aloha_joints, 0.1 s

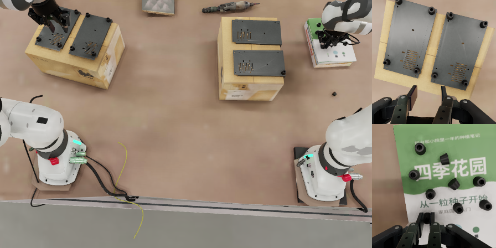R joints -2 17 -3 -131 3 148 -7, 525 -573 68, -1 0 -100, 2 -100 0, 15. L joints -9 -30 5 -148 3 118 -6, 378 509 294, 0 0 -100, 2 -100 0, 44. Camera -278 22 1205, 33 1 -94, 5 -100 1
[-0.158, -0.516, 0.086, -2.579, 0.058, 2.056, -0.111, 0.51, -0.044, 0.303, -0.049, -2.292, 0.045, 2.588, -0.122, 0.18]

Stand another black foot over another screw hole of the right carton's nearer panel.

[-0.158, -0.516, 0.086, -2.579, 0.058, 2.056, -0.111, 0.50, -0.029, 0.217, -0.047, -2.321, 0.033, 2.530, -0.094, 0.01]
